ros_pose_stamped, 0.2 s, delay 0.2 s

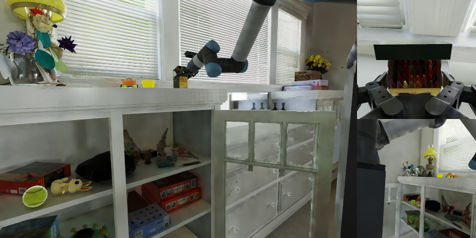R 819 -448 464, 85 -15 -51, -18 -98 0, 85. Camera 120 539 349, 59 -80 -11, -81 -59 -2
pose: {position: {x: 0.8192, y: -0.4481, z: 0.4638}, orientation: {x: 0.864, y: -0.078, z: 0.495, w: 0.042}}
gripper: {position: 0.0846}

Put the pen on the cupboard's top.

pose: {position: {x: 0.7984, y: -0.4439, z: 0.4790}, orientation: {x: 0.864, y: -0.078, z: 0.495, w: 0.042}}
gripper: {position: 0.0848}
